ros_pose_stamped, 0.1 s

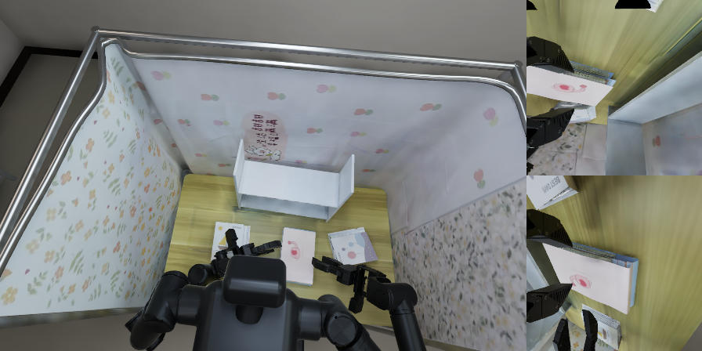R 203 -260 81, 39 63 -68, -23 78 59, 59. L 242 -76 87, 34 -79 -51, 22 -46 86, 58. Camera 33 -16 1280, 41 2 -91, 9 -100 2
right_pose: {position: {x: 0.2028, y: -0.2600, z: 0.0809}, orientation: {x: -0.044, y: 0.915, z: 0.332, w: 0.226}}
right_gripper: {position: 0.0592}
left_pose: {position: {x: 0.2420, y: -0.0763, z: 0.0874}, orientation: {x: 0.848, y: 0.184, z: 0.097, w: 0.488}}
left_gripper: {position: 0.0580}

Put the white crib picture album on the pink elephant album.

right_pose: {position: {x: 0.1917, y: -0.2840, z: 0.0970}, orientation: {x: 0.009, y: 0.916, z: 0.336, w: 0.218}}
right_gripper: {position: 0.0497}
left_pose: {position: {x: 0.2457, y: -0.0438, z: 0.0963}, orientation: {x: 0.828, y: 0.231, z: 0.109, w: 0.499}}
left_gripper: {position: 0.0528}
